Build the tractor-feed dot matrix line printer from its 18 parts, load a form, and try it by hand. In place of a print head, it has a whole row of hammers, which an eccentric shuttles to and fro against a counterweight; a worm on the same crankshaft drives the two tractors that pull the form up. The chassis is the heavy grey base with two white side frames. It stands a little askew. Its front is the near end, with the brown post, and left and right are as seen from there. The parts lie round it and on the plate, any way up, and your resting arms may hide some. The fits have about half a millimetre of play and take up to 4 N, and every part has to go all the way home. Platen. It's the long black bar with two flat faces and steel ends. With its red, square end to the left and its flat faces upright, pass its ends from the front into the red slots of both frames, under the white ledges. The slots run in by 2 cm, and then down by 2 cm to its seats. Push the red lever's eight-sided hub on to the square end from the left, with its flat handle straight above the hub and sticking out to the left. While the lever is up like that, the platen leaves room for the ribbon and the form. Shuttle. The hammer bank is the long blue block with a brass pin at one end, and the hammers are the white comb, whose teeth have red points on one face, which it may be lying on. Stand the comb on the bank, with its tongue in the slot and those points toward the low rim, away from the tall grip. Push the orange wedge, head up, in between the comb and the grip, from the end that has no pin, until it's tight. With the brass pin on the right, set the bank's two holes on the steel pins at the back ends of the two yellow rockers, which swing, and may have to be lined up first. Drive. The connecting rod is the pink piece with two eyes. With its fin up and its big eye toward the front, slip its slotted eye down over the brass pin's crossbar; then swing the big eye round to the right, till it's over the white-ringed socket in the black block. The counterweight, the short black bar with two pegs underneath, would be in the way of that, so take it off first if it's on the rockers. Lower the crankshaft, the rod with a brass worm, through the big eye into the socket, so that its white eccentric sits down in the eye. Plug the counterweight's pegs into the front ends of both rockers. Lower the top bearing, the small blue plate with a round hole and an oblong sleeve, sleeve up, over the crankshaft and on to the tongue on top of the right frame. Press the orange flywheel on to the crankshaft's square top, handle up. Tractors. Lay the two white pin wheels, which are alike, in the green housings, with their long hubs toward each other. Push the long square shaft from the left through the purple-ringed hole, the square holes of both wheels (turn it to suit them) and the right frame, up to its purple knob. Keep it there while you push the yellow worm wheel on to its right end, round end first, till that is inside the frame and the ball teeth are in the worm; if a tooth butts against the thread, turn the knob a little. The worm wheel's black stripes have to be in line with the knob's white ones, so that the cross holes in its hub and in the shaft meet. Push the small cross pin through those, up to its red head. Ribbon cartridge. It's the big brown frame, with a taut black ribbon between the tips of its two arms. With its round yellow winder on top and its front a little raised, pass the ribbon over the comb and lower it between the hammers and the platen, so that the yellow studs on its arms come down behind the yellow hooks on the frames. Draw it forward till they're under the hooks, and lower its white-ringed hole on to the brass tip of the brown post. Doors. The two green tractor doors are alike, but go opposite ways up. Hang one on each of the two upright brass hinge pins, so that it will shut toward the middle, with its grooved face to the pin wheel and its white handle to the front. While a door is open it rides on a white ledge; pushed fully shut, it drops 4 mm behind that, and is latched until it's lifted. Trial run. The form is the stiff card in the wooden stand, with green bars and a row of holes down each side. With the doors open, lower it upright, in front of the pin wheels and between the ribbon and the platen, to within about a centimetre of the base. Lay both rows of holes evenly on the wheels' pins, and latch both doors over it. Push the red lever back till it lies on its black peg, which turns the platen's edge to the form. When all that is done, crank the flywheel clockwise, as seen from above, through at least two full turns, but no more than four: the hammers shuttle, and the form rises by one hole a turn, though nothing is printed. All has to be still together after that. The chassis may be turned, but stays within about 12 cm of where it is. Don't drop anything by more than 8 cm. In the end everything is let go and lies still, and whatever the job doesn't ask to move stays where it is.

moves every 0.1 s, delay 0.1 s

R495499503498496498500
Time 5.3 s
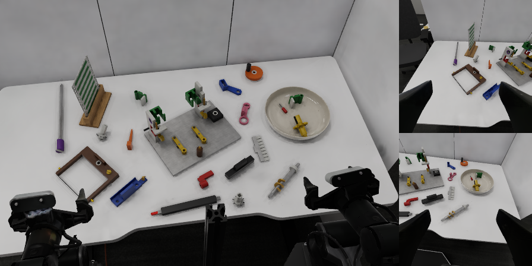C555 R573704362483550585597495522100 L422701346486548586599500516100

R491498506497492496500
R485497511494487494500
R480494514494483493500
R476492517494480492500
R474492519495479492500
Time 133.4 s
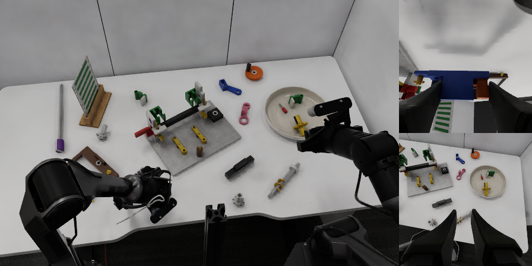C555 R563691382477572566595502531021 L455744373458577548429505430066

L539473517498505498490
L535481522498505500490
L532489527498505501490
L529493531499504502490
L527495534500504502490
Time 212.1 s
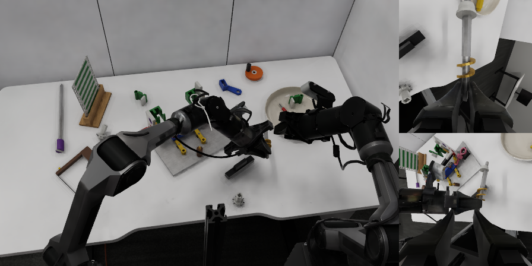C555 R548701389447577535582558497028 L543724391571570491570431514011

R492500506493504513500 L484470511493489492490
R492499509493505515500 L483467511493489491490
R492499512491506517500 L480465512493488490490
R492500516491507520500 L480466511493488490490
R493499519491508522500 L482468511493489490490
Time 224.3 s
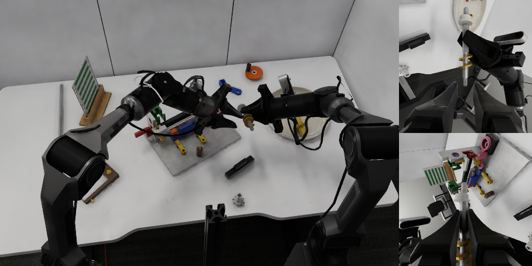C555 R528716415416550522541584465012 L523701399583555502550423540021

hold
R498501504496502501490 L499500500
R495502508492504503490
R492505514487508504490
R490507518484510505490
R489508522482512506490
R489508523481512506490
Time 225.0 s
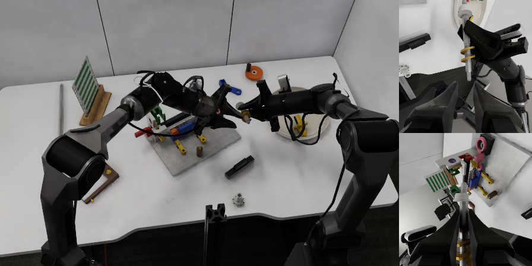C555 R526718419416549522534579449012 L522701399583555502550423540021

R488509523481513506490
R488510522480513506490
R487511522480513506490 L496499510503499500500
R487512522480513507490 L491499519505499499500
R487512521481513507490 L499504523512498499500
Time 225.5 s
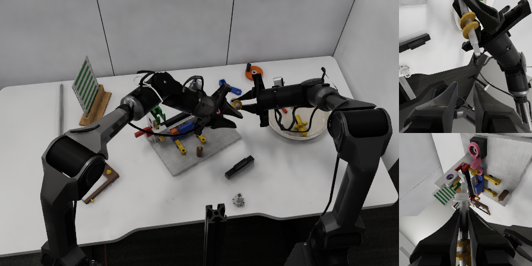C555 R523722427416549523518566427012 L522701399583555502550423540021

R487512520481513506490 L509509523517496498500
R486513520480513506490 L518515521520494499500
R486513519480513506490 L521519519521493501500
R485514519480513506490 L519521517521492503478
R485515518480513506490 L516521516522491505478
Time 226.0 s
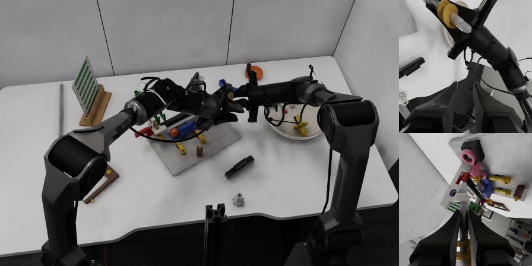C555 R518728435416549525497541409012 L524704407583553519549415521015

R485515518480513507490 L511522514521491507492
R485516517480513507490 L508522513521491508500
R485515516481513507490 L503523511520491510500
R485515515482512506490 L500524510519491512500
R487513512484510505490 L496523507518491514500
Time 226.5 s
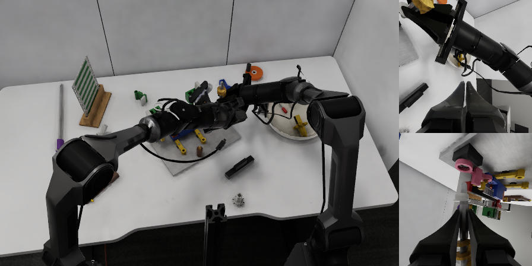C555 R513735441417549526480517403012 L528711410576551541555417502000

R488511510487509504490 L494523506517491515500
R492506506492506503490 L491522504517492516500
R494502503496503501490 L489521503516492516500
R496500502 L487520502516493518500
R496499501 L485519501516493519500
